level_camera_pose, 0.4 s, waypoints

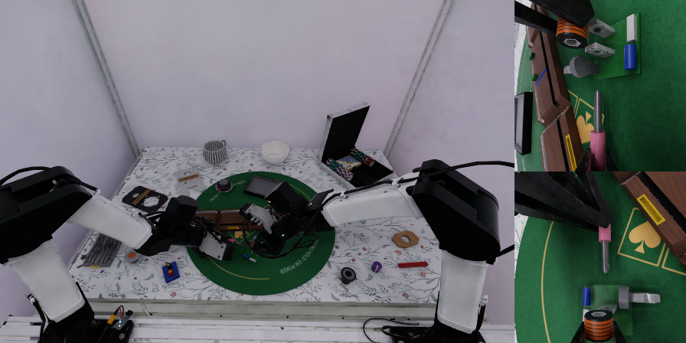R -2 610 387, -61 79 7, 43 26 87, 19. L -95 630 426, 73 61 32, -31 71 -63, 10. Camera 655, 0 65 76, 100 0 0
R500652347439579507543526587019 L476658357573561532469571437010

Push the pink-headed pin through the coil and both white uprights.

R501654347436576508542526587006 L476658357573561532469571437003
